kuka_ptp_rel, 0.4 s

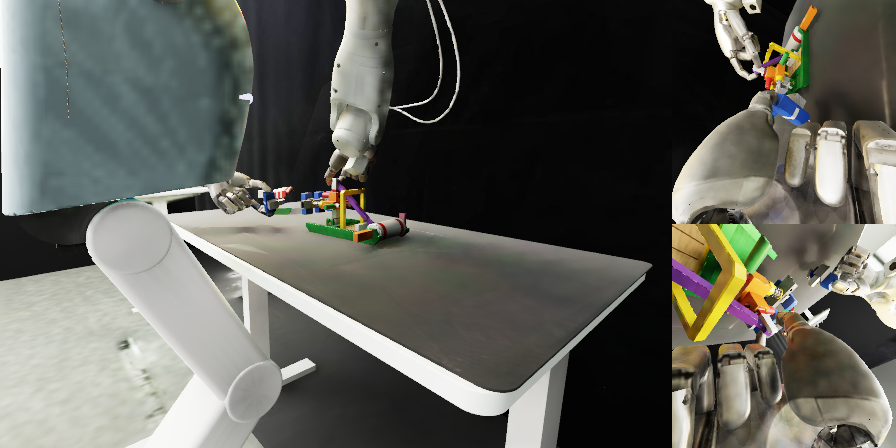R joints 113 -11 -62 91 -28 -34 8, 463 38 132, -9 61 -79, -99 -15 0, 30, tips -37 -76 202, -33 -111 201, -18 -75 101, 2 -78 93, 20 -85 82. L joints 88 -70 -51 118 16 -23 17, 328 165 76, 41 -90 -17, 21 27 -94, 58, tips -53 68 199, -54 138 199, -21 77 100, 0 79 94, 18 86 83. Camera -139 -683 200, 63 75 -19, 77 -64 0

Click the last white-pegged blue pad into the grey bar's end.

R: GRIP(32.0)
L: PTP_REL {A1 -4.32, A2 2.82, A3 3.77, A4 0.59, A5 10.08, A6 1.98, A7 3.63}
L: GRIP(14.4)
